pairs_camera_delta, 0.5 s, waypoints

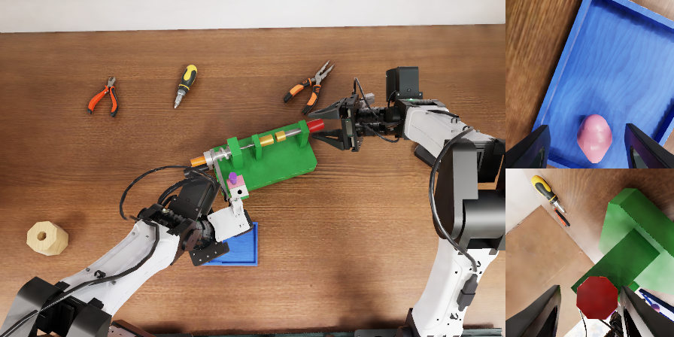R 134 -92 886, -90 1 44, 22 87 43, 43. L -77 142 863, 25 22 94, 40 86 -31, 51. Camera 883, -1 -36 -93

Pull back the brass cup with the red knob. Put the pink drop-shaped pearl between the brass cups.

R: position x=+2 y=-1 z=+5 rotation rx=-0.8 ry=+1.7 rz=+0.5 grip=+1 | L: position x=+0 y=+5 z=+4 rotation rx=-1.4 ry=-0.7 rz=-0.2 grip=+1
